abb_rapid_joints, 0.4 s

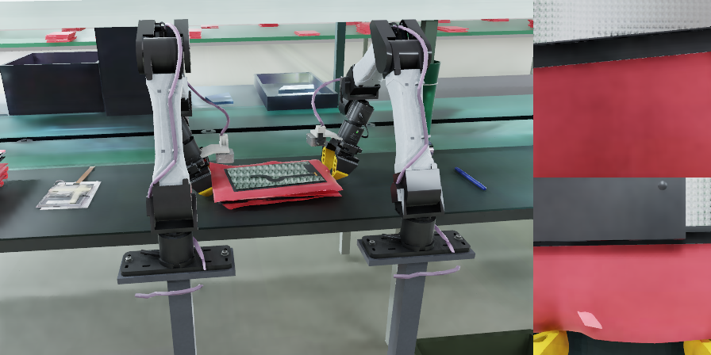R joints 2 120 81 -56 -25 -96, 361 -151 25, -8 42 -91, 99 13 -3, 56. L joints 1 109 63 -45 23 88, 319 173 13, 0 -39 -92, -100 -5 2, 38. Camera -805 158 522, 91 -11 -40, -12 -99 0
T_ROB_R: MoveAbsJ [1.7,119.5,81.4,-56.2,-24.8,-96.5], vmax, fine, tool0;
T_ROB_R: g_MoveTo 56.2;
T_ROB_L: MoveAbsJ [0.9,108.6,63.3,-45.0,22.9,88.2], vmax, fine, tool0;
T_ROB_L: g_MoveTo 37.9;

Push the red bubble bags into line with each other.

T_ROB_R: MoveAbsJ [4.4,122.8,87.8,-58.2,-28.8,-93.3], vmax, fine, tool0;
T_ROB_R: g_MoveTo 54.9;
T_ROB_L: MoveAbsJ [-0.6,110.0,67.7,-46.2,25.7,85.9], vmax, fine, tool0;
T_ROB_L: g_MoveTo 37.7;
